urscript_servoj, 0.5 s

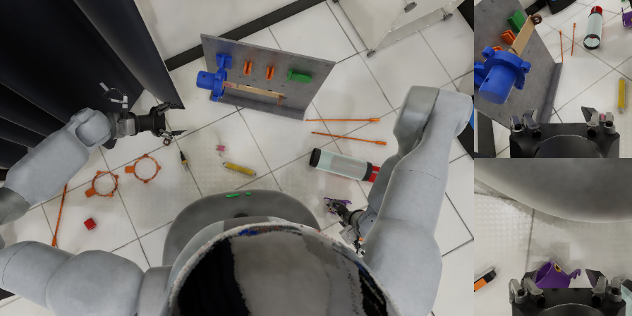R joints 21 60 -161 117 33 -26 43, 111 -336 125, 15 8 -99, 82 54 17, 77. L joints 14 -22 50 -90 -20 -19 34, 444 174 292, 24 -75 -62, -92 3 -39, 71. Camera 123 19 1268, 18 -1 -98, -6 -100 0
servoj([0.3588, 1.0529, -2.8185, 2.0442, 0.5798, -0.4525, 0.7586]) # right
rq_move(52) # right
servoj([0.2396, -0.3814, 0.8666, -1.5739, -0.3578, -0.3322, 0.5864]) # left
rq_move(67) # left

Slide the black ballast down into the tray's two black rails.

servoj([0.2737, 0.8296, -2.9072, 1.8731, -0.1024, -0.6263, 0.4403]) # right
rq_move(49) # right
